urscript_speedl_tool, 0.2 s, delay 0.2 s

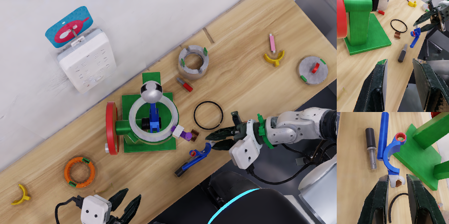R 101 984 141, -85 51 -11, -43 -56 71, 17. L -77 908 18, 56 40 73, 83 -36 -43, 27. Camera 1050, 0 98 21, 100 0 0

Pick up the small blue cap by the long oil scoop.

speedl(in_tool([0.033, 0.009, 0.051, -0.15, 0.20, -0.44]), a=5) # right
rq_move(248) # right
speedl(in_tool([-0.054, 0.006, 0.112, -0.20, -0.25, -0.20]), a=5) # left
rq_move(171) # left
